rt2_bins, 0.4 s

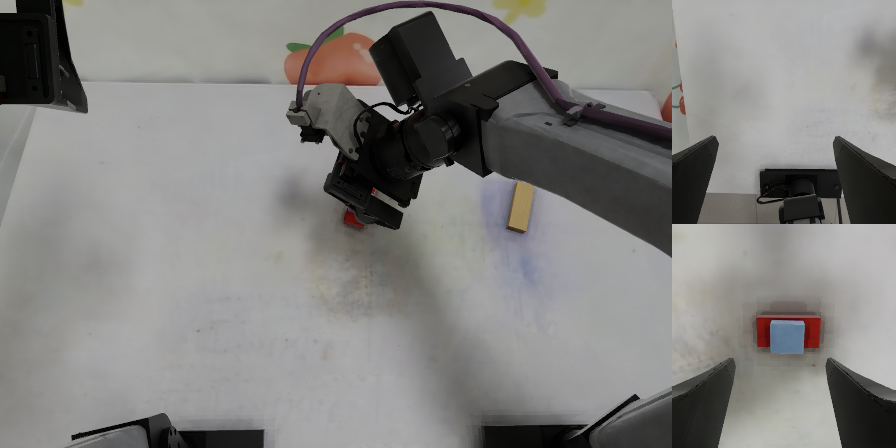R 312 -2 69, 14 51 -85, 95 -30 -3, 69. L 276 277 326, 50 1 -86, -1 -100 -1, 87. Camera 59 48 614, 36 -1 -93, -1 -100 1

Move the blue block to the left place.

0 128 128 128 128 128 128 54 128 128 128 128 128 128 0
